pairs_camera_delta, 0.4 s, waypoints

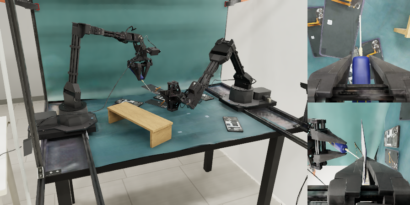R 50 -54 1332, -56 -30 77, 1 93 37, 2. L -66 -134 1372, 10 98 16, -66 18 -73, 27. Camera 553, 1 -93 -36

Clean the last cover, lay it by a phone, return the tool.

R: position x=+0 y=+0 z=+0 rotation rx=+0.0 ry=+0.0 rz=+0.0 grip=-2 | L: position x=-25 y=-11 z=+25 rotation rx=+0.0 ry=-4.0 rz=-2.2 grip=-27
